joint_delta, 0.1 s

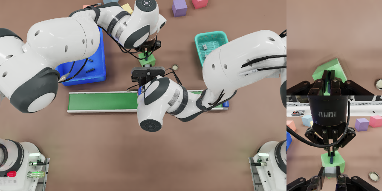R joints 45 30 26 -120 -97 118 140, 372 -3 113, 85 3 -53, 4 -100 0, 23. L joints -59 42 11 -91 -6 135 -48, 475 3 71, 6 1 -100, 3 -100 -1, 8. Camera -86 0 1038, 34 2 -94, 0 -100 -2

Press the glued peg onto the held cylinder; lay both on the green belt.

R494510495511493507496477 L503507496506494497500493
